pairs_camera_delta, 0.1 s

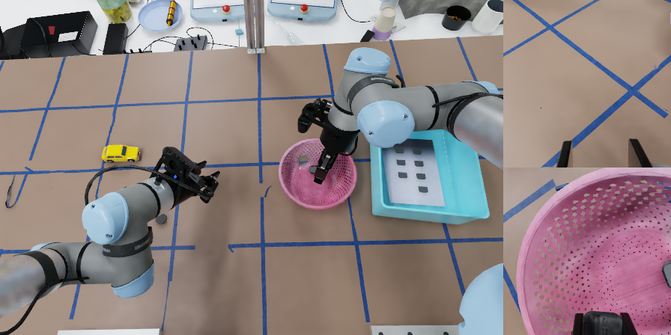R 177 21 765, -13 68 72, 46 -60 65, 29. L -107 7 753, 46 -27 85, 77 60 -22, 42. Camera 806, -5 -42 -91

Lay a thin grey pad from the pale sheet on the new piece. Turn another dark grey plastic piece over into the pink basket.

R: position x=+19 y=+6 z=+13 rotation rx=+10.4 ry=+5.2 rz=-2.9 grip=-29 | L: position x=-20 y=-4 z=+12 rotation rx=-5.9 ry=-3.6 rz=+4.0
